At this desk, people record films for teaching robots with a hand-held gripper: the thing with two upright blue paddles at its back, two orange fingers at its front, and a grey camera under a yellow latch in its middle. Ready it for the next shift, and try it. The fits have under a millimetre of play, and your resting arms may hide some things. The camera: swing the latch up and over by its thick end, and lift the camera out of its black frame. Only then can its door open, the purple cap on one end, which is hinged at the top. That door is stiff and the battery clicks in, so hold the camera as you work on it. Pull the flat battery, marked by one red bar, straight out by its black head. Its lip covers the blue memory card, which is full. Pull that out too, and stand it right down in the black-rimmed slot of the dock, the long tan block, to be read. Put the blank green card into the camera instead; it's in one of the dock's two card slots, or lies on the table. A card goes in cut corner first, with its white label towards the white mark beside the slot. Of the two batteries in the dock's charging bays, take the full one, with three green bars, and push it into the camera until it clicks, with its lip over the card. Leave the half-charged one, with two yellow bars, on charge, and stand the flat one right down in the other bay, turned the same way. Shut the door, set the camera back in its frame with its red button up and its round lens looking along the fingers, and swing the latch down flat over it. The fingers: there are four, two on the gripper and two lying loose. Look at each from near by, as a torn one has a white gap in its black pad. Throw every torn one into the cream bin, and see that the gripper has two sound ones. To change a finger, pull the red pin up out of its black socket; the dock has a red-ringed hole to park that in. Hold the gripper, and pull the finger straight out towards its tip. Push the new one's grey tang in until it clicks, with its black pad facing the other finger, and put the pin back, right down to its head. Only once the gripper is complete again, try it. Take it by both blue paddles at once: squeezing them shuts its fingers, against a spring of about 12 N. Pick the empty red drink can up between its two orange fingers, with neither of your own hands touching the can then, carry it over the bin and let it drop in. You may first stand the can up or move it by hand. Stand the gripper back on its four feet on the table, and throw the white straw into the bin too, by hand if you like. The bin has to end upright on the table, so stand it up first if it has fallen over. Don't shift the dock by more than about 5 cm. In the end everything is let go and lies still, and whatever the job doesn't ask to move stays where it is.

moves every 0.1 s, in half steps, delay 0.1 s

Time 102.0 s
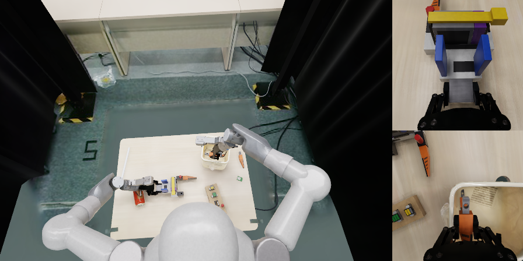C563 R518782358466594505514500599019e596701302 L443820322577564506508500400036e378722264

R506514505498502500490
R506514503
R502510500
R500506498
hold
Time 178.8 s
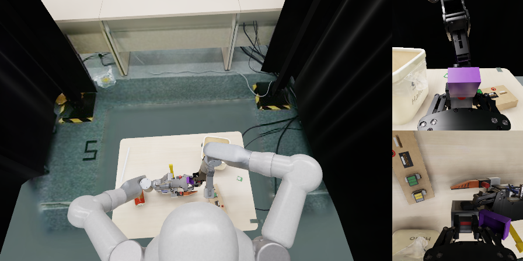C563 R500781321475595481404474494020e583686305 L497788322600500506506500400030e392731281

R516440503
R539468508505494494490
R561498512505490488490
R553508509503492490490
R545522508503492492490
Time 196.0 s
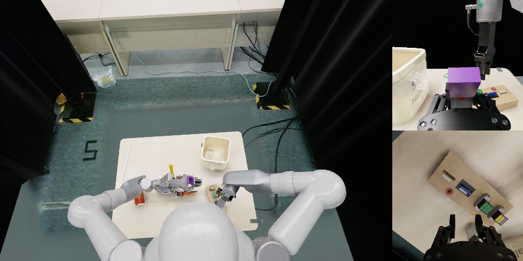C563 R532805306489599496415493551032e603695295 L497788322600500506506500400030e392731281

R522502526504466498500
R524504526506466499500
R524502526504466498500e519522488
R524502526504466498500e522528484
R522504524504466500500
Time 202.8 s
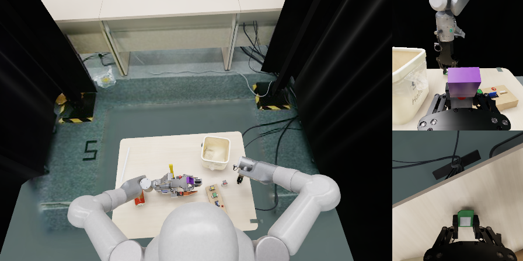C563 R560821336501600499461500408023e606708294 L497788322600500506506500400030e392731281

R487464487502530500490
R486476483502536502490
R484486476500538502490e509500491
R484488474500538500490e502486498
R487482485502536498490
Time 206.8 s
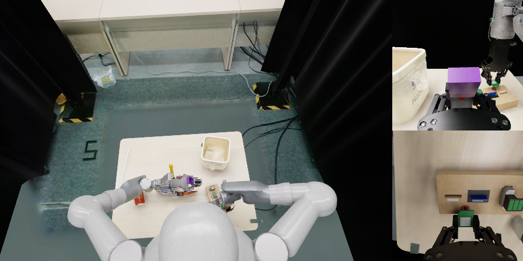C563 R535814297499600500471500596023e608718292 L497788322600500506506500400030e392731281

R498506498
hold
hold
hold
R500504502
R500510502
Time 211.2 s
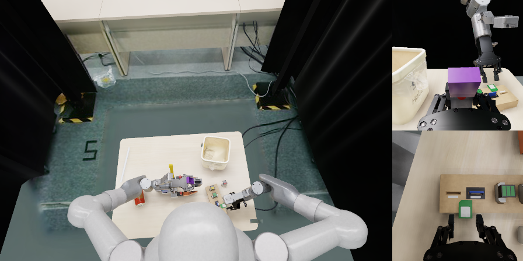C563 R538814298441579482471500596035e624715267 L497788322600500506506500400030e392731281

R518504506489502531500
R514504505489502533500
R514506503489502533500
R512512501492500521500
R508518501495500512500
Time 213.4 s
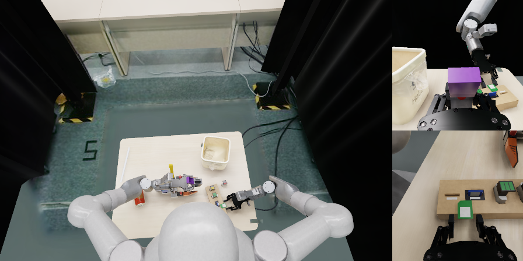C563 R537819298417550476472500596035e620723274 L497788322600500506506500400030e392731281

hold
hold
hold
R500500500500500500465 L497488510500490496490
R500500500500500500465 L494476522503478492490
R500500500500500500478 L490466525503470490490
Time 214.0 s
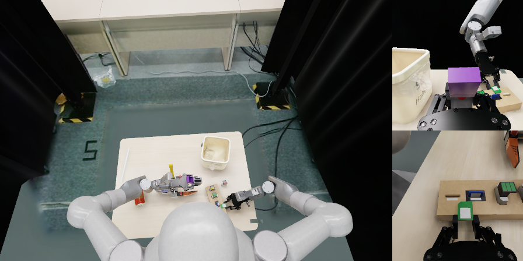C563 R537820298417550475472501596023e620724274 L497787324599499512512501401030e391731280

R500500500500500500479 L487460529501466490490
R500500500500500500479 L487458531505464492490
L489458531507462495490e474506459
L489464529510466505490e476504460
L487472527511468513490
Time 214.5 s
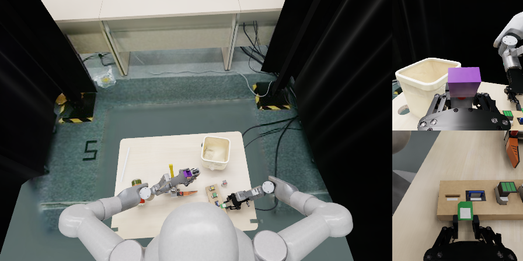C563 R537820298417550475472501596022e620723274 L494778333590493543543505410030e385730273

R504474500 L489474529514470517490
R508450503 L492478525516474522490
R507438529502504496490 L492480521514480519490
R505438551501506492490 L494480518513482515490
R503440557501508492490 L494484518511482515490
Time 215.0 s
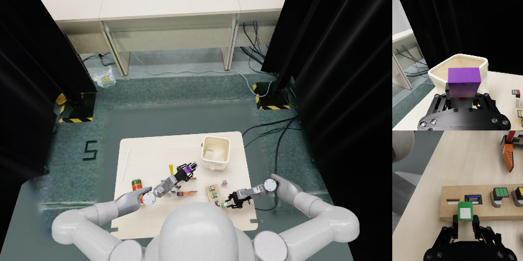C563 R538812300419553475473503596022e622719271 L491773340578501563561524425030e382728268

R498446560501510490490 L497486516511484515490
R496450564499510488490 L497484516511486515490
R494450568499508488490 L499486514511486515490
R494466544501504494490 L501488508507492509490
R488466541501506494490 L504492504507494509490
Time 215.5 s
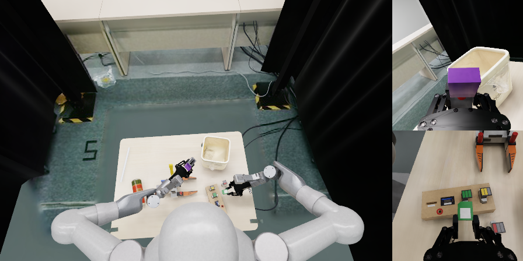C563 R538800314423560481481508598022e623715271 L489771344567506574566540437030e382728269

R485460551499510488490 L501494508513490515490
R476446560501510488490 L503494506515490515490e508514505
R482462539501506494490 L506496503507494509490e504512500
R479464534501506492490 L504502500507494509490
R472458542497510488490 L502502500513494515490
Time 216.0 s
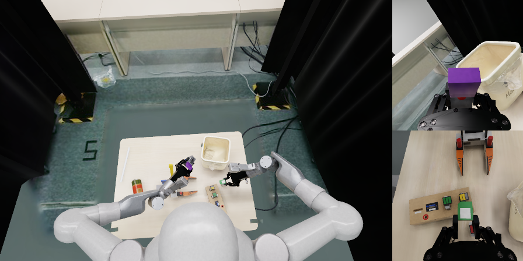C563 R535793324427567486491511599022e621712274 L488771346560506580566553447030e383729270

R461444551499510488490 L504504498514494517490
R475462534503506494490 L504504498509496511490
R471462529503506494490 L506506499507496511490
R463456535499510488490 L504508500513494515490
R450444541501510488490 L506508499514494517490
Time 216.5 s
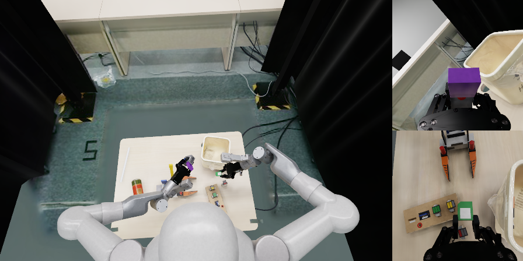C563 R529784333434574490502514599022e618709280 L488771347554505584561567457030e385731272

R467462527501506494490 L504508498507496511490
R466466521501506494490 L504506498509496511490
R455460526499512490490 L500508500512494517490
R441448529501510488490 L504510498512494519490
R460464518503504494490 L504506500509496511490
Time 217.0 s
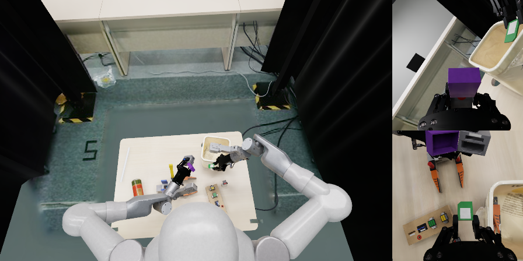C563 R519775340440580495513516598022e612705288 L488773348548503587552579468030e388733274

R460468516502504496490 L504506498507498507490e508516501
R460470516501510492490 L502506500507496511490e506516499
R453466514501506494490 L502506500507496509490
R463472511500504496490 L504500500507498507490
R471476511502504496490 L502504500503498506490
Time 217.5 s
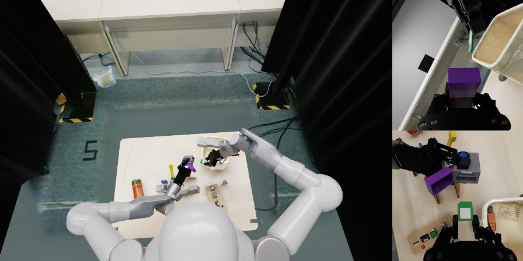C563 R509768344445584498520515597022e605703295 L488774348545501589546586476030e390736275

R475486508
R477494506
R482500504500502500490
R484502502
R486500503
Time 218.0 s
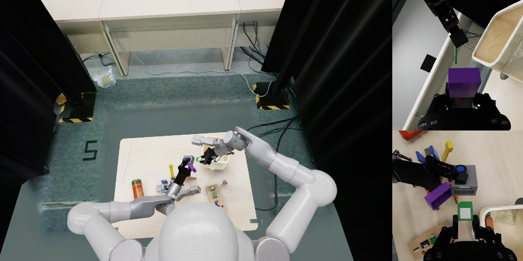C563 R504767346447585500522514597022e601702298 L488775348545501589544587477030e390736276

R486500503e487488509
R486500503e487486509
R490500503
R494498501
R498496500
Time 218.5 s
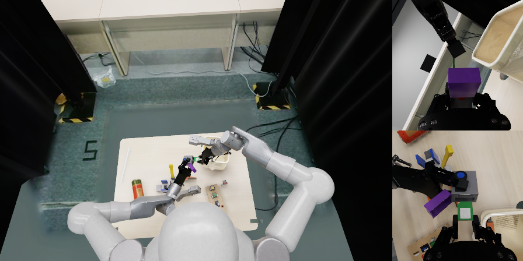C563 R501767346447585500522514596022e599701300 L488775348545501589544587477030e390736276

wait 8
R496504500
R494510499500502502490
R494514499
R492514497498500504490
R494510499
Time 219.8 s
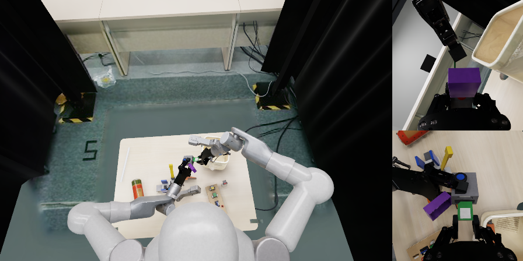C563 R500769346446584501523514596023e599702300 L488775348545501589544587477030e390736276

R498506500
hold
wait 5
R496500502
R494502501
R494502499
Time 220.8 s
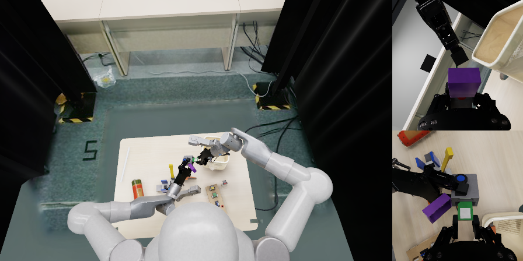C563 R499770346445583500523515596023e599703300 L488775348545501589544587477030e390736276

R496504502
R492504501
R490506501
R494504499
hold
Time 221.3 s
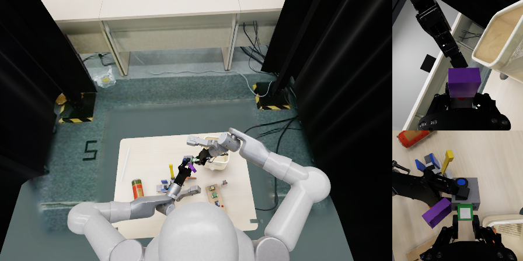C563 R497771346445583500523515596023e597703301 L488775348545501589544587477030e390736276

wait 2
R494504501
R490506501
R488506501
R488506501
R490506501
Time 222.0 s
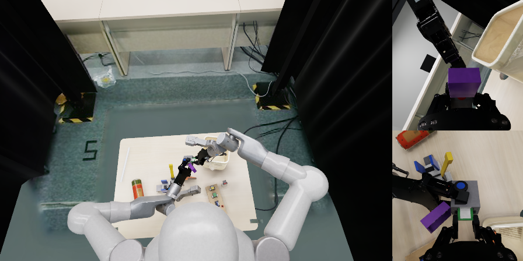C563 R496772347445583500523515596023e596704302 L488775348545501589544587477030e390736276

R492506501
R492506501
R494504499500502500514
R498502500500500500509
R500500498500500500507
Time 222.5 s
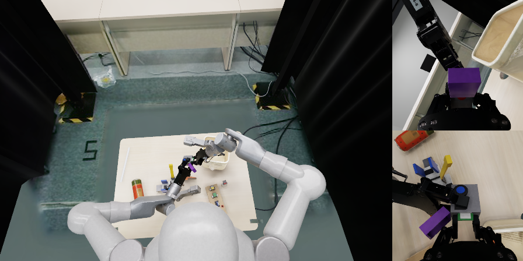C563 R494773347445583500523515596027e595705303 L488775348544501590544587477030e390737276

hold
hold
hold
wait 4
R524488496
R547474492
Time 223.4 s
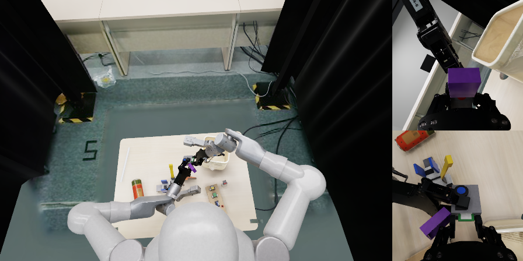C563 R494772346445583500523515596031e595704303 L488775348545501589544587477030e390737276

R553480489509486495500
R546492480515474491500
R530502475517470492500
R520510476517468490500
R515514473517466490500
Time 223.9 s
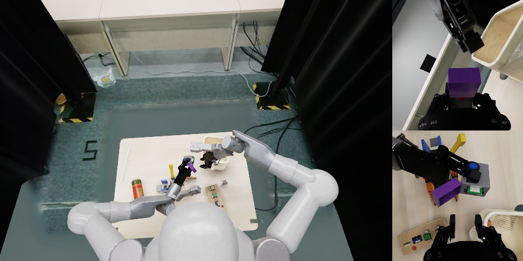C563 R504770342449586499506505600031e602699298 L488775348545501589544587477030e390736276

R515512473517466490500
R515514473517466490500 L502498496495508493490
R516514475517468490500 L503498492489516487490
R517514473517466490500 L497496492485520485490
R517516473515466489500 L497496490484524482490
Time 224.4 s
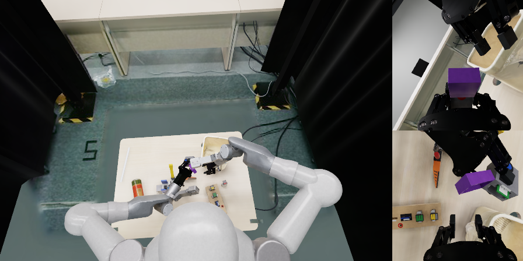C563 R508774335458591499475490596031e602696297 L490774346553502585548582468030e388734274

R517518473513466491500 L497494490484524480490
R517520473513464491500 L495496493484524480490
R517522473513464489500 L495498493482524482490
R517522473511464489500 L493498493482524482490
R515524473509464489500 L495496491484524482490
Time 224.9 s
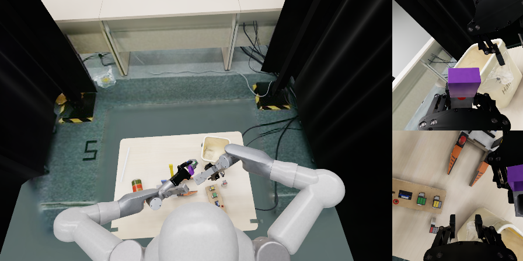C563 R512780329466594498444482581031e602693296 L492773342573503568551564443030e383728270

R515526473509464489500 L495500491484522482490e493500487
R515526471509464491500 L497504490479524484490e495502491
R517526471509464491500 L497506490477524486490
R517528471509462489500 L499508488479524488490
R515528471509462489500 L501510486477524490490
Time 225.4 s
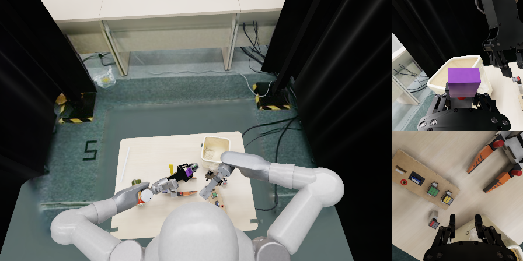C563 R516786322475597497420481557031e601692297 L493773337587502549543543421030e382727269

R515526473507464489500 L506514482475526490490
R517526473507464489500 L506512480477526490490
R516526475509462489500 L506516480477526492490
R514526475507462489500 L506518478477526492490
R512528479505462488500 L509532471476526494490e520524518
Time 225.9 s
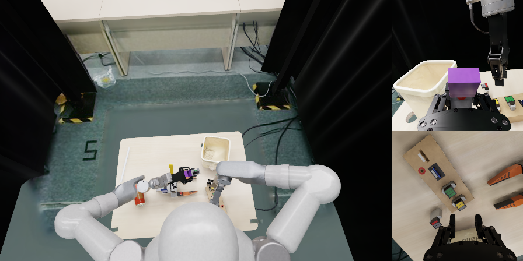C563 R519793315485599499404486525031e598691299 L494777332597501525525519405030e385727273

R512528481505462490500e485510513 L512546463474526494490e525534516
R510528483505464490500e487514513 L511552465478520494490
R507526485501470490500 L513548471486514499490
R503520488501476492500 L508536479490508499490
R507524493503474492500 L503518490
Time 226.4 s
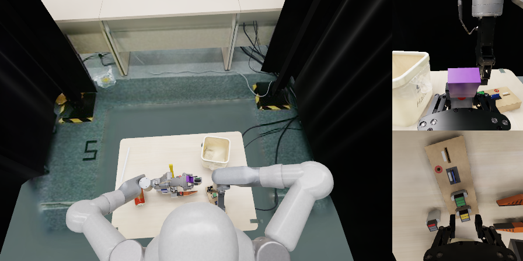C563 R521799311494600499400493494031e593692302 L497787323600500507507502400030e390733277

R509526491501468490500 L500506498
R507520493499478492500
R502516498500490496500e497522506
R502518500500494498500e504526504
R500518498500496500500
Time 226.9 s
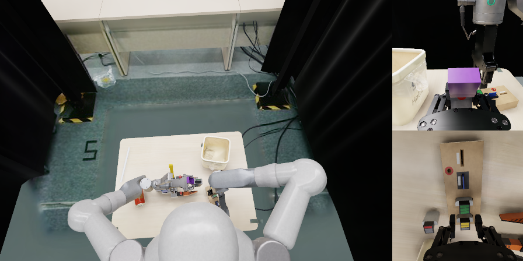C563 R522804310499600500403499476031e590694305 L497788322600499506506500400030e391735278

R502514500500496498500
R502514498500496498500
R504514500500494498500
R504514498
R502510500e502518502
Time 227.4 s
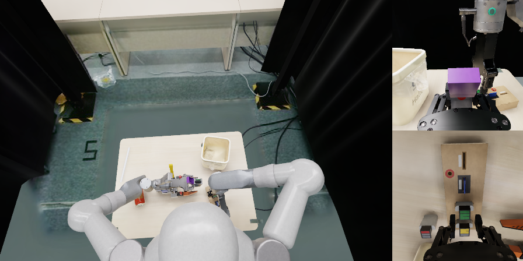C563 R522808310499600500404499473031e589697305 L497788323600499506506500400030e391735278

R502506500e504516500
hold
hold
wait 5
R498510500
R498516502
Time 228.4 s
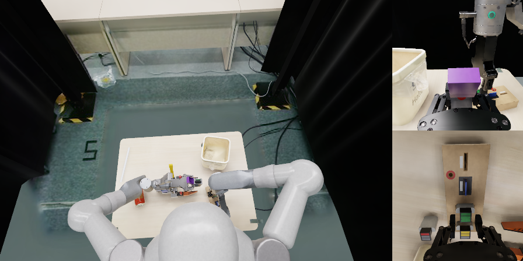C563 R523809310500600500404500472031e590699305 L497788323600499506506500400030e391735278

R496518500
R498514498500498500500
R498514496
R500514496
R500514498e502518500
